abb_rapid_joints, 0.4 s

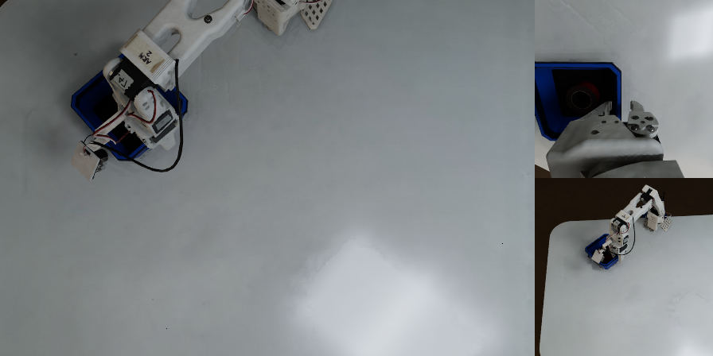R joints 47 24 -16 79 89, 172 -175 43, 3 -6 -100, 78 63 -1, 23. Camera 350 -40 688, -18 -1 -98, 7 100 -3
MoveAbsJ [47.2,24.1,-15.9,78.6,89.0], vmax, fine, tool0;
g_MoveTo 23.3;

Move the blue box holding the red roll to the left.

MoveAbsJ [46.5,24.1,-15.8,78.5,89.0], vmax, fine, tool0;
g_MoveTo 0.0;
